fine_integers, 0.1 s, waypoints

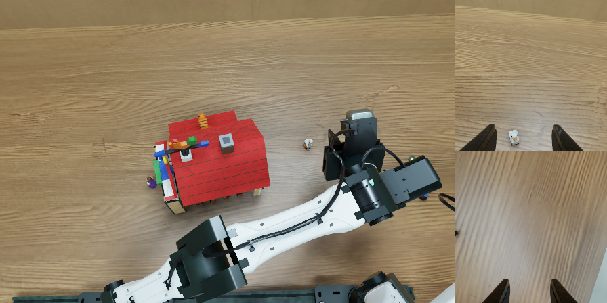R 102 -449 171, 13 -39 -91, -95 -32 0, 25. L 312 -192 216, 87 6 -49, 10 -99 6, 33. Camera 34 36 906, 34 -1 -94, -3 -100 0
10244,-44871,17065,23189,-16569,4991,2538,31166,-19188,21560,-27090,-1814,-15785,3292

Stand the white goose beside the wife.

10171,-44825,17201,23152,-16528,4998,2534,31437,-18654,10195,-26740,-2034,-15564,3362
